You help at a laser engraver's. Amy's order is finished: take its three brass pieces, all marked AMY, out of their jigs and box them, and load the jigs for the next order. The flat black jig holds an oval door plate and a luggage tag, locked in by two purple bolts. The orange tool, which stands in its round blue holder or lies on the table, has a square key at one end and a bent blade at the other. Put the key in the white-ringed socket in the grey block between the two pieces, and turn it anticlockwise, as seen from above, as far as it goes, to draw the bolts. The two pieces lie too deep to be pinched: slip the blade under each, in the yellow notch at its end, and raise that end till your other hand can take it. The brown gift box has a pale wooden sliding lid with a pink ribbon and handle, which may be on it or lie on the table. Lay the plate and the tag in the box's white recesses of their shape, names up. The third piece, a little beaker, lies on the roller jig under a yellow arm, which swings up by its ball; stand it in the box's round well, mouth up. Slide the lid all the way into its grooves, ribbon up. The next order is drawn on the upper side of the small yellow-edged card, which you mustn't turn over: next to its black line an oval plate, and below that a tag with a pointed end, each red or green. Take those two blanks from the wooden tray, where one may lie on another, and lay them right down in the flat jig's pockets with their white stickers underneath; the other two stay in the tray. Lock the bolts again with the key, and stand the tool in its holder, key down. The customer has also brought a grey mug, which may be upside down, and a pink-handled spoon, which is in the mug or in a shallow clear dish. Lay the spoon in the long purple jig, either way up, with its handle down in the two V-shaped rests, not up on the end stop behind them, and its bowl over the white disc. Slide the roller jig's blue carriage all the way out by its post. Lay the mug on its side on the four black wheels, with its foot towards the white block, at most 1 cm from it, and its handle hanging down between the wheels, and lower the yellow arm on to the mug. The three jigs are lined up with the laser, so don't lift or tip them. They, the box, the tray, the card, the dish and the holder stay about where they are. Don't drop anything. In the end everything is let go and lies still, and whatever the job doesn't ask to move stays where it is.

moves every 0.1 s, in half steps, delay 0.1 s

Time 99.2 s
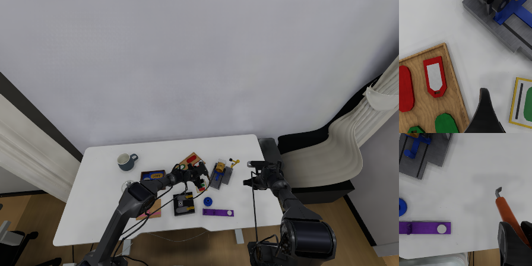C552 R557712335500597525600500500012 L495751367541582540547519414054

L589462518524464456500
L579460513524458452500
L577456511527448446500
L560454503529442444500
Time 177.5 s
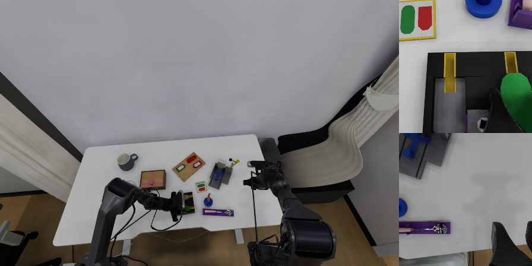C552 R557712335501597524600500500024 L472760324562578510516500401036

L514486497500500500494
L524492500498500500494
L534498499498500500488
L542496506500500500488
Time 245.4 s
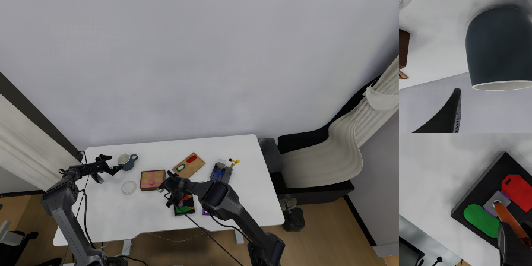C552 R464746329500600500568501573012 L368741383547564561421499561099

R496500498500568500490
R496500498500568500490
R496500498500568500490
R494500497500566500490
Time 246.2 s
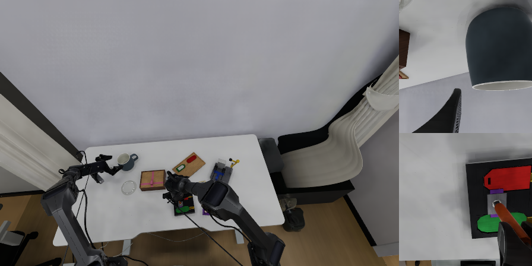C552 R464746329499600500600501505012 L368741383547564561421499561099

R494500499500566500490
R496500500500554500490
R496500500500544500490
R494500497500530500490
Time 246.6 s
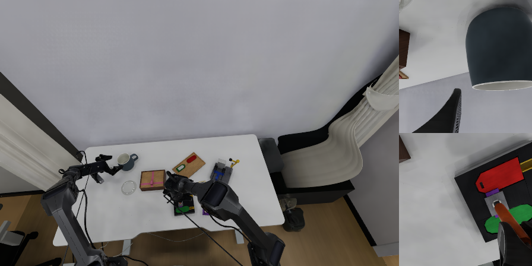C552 R464746329500600500597500475012 L368741383547564561421499561099

R494500497500520500490
R494500497500512500490
R494500497500510500490
R494500496500510500490
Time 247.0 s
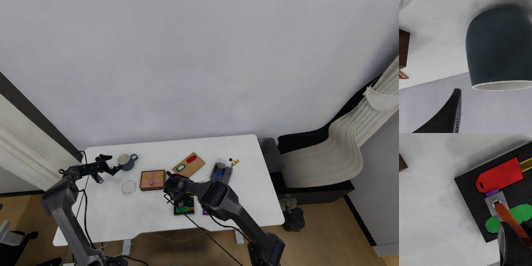C552 R464746329500600501594500467012 L368741383547564561421499561099

R492500495500510500490
R494500497500506500490
R496500500
hold
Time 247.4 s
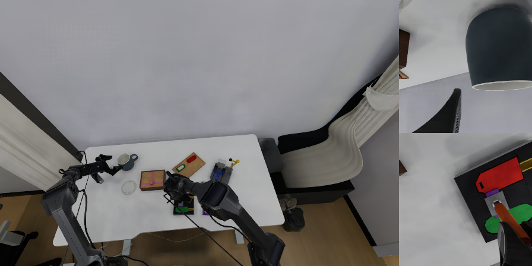C552 R464746329500600501593500462012 L368741383547564561421499561099

hold
hold
hold
R498500500500484500490
R498500498500468500490
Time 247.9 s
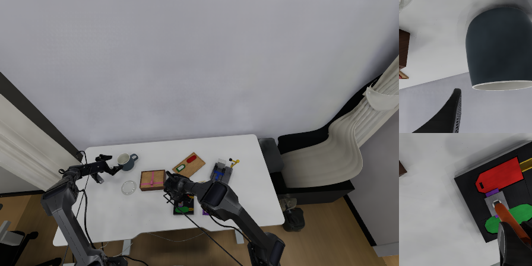C552 R464746329501600501593500462012 L368741383547564561421499561099

R498490498500468500490
R498480498500472500490
R502460500500482500490
R508442503500490500490
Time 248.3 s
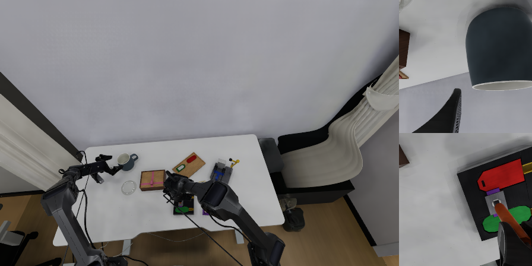C552 R464745329501600500596499472012 L368741383547564561421499561099

R556452507500510500490
R606472509498526500490
R649494513496542498490
R665506518498550498490
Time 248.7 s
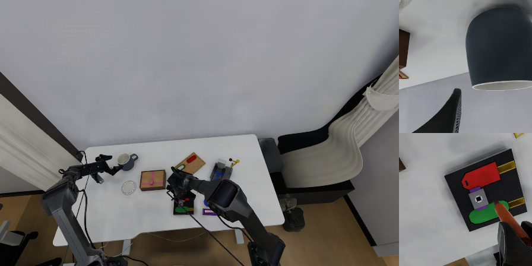C552 R473736329501600500593499464012 L368741383547564561421499561099

R655508517500548500490
R641510514500544500490
R598524508500528500490
R562538503500516500490
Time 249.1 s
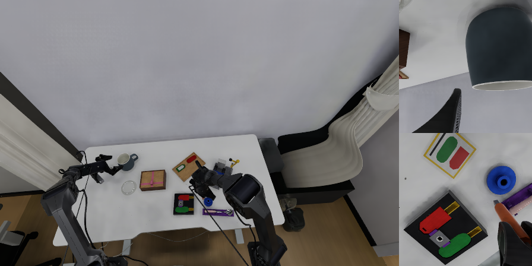C552 R497737332501600499578499438012 L368741383547564561421499561099

R530532499
R516522495
R515516493
R517514491496496498490
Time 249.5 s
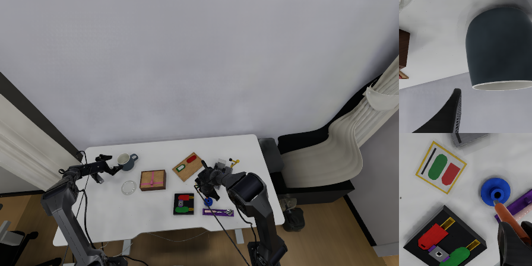C552 R500739333500600501574501433012 L368741383547564561421499561099

R517514491496496498490
R517516491496494498490
R513512491496494498490
R508508495
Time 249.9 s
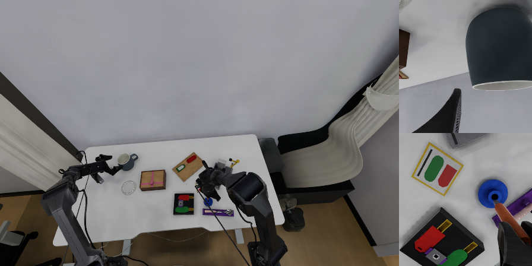C552 R502740333501600500575500433012 L368741383547564561421499561099

R504504498
hold
hold
hold
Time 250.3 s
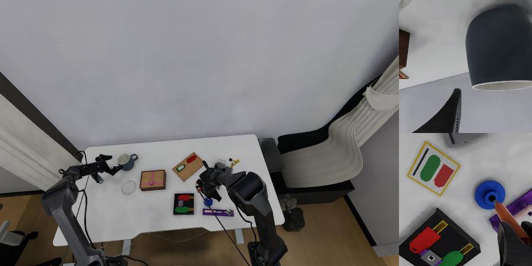C552 R502741332501600499576499435012 L368741383547564561421499561099

hold
R498510500
R496522502
R496518502
R498508502
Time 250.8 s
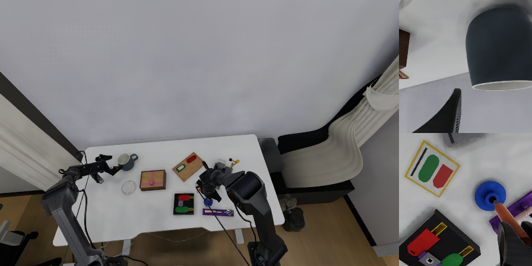C552 R503743332501600499576498435012 L368741383547564561421499561099

R496500502
R496498502
R496498502
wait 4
R496502502
R494506503
R496514504
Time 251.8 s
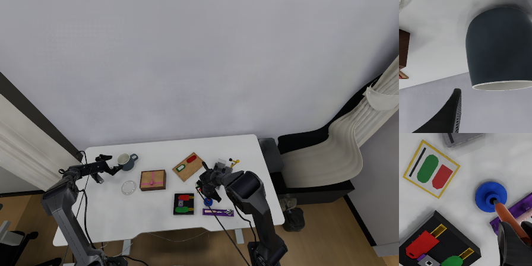C552 R503744332501600499576498435012 L368741383547564561421499561099

R496518504
R496512504
R496506502
R496500502
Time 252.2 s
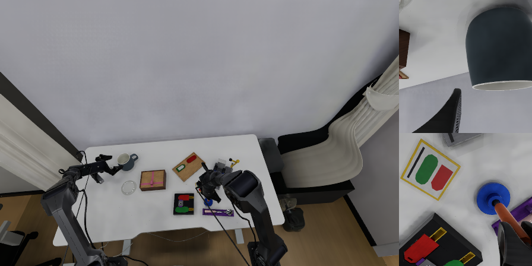C552 R502746332501600499576498435012 L368741383547564561421499561099

R496500502
R496500502
R496500502
R496500502
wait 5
R502504500
R502510500
R504516500
